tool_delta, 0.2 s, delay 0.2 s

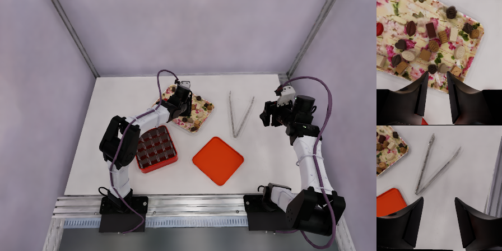R 326 753 488, -23 53 82, 96 2 26, 61. L -30 867 589, 21 71 68, 98 -11 -19, 36. Camera 966, -2 87 50, 100 2 0

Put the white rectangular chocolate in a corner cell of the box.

R507501499500502499499 L534543590500502516493
